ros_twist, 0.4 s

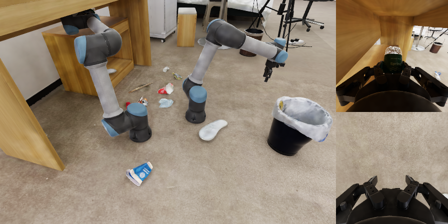R 0 -832 182, 1 3 -100, -75 67 2, 85. L 710 310 606, 72 -60 -34, -64 -77 0, 58. Camera -853 399 885, 71 -32 -63, -41 -91 0

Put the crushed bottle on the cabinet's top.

right_twist: {linear: {x: 0.000, y: 0.000, z: 0.000}, angular: {x: 0.00, y: 0.00, z: 0.00}}
right_gripper: {position: 0.085}
left_twist: {linear: {x: -0.004, y: -0.001, z: -0.018}, angular: {x: 0.02, y: 0.05, z: -0.01}}
left_gripper: {position: 0.020}
